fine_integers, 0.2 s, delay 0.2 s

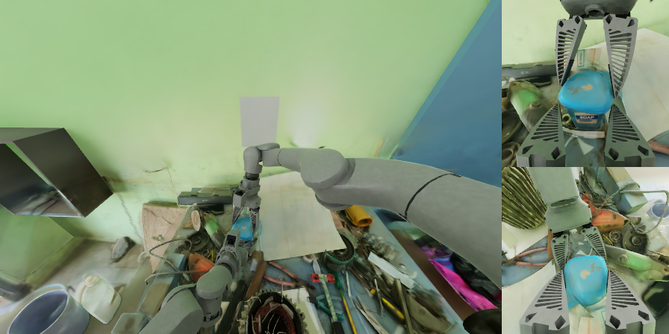R 506 66 122, -24 14 -96, 48 88 1, 100. L 487 73 68, 83 -17 -53, -20 -98 0, 116. Base. Camera 53 25 702, 86 1 -51, 1 -100 -1
50574,6568,12189,-7120,-27821,-1156,9957,48665,7269,6756,26534,-2758,14675,11619,0,0,0

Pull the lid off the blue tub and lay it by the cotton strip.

50303,6600,11924,-7111,-27781,-1090,11301,48650,7259,6752,26533,-2758,14672,11768,-8,8,-2
